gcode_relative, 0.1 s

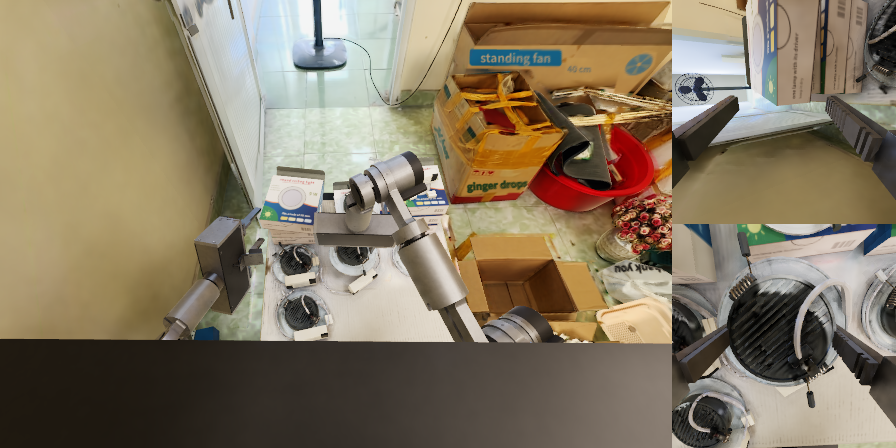R 497 -33 74, 21 0 -98, -3 -100 -1, 74. L 505 175 158, 88 -22 -42, -42 4 -91, 71. Base. Head 0 57. Camera 145 -2 740, 54 1 -84, 1 -100 -1

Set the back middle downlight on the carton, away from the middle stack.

T1 G91 G1 X0.0 Y0.0 Z0.0 A0.0 B0.0 C0.0 S33.6
T2 G91 G1 X0.0 Y0.0 Z0.0 A0.0 B0.0 C0.0 S69.6
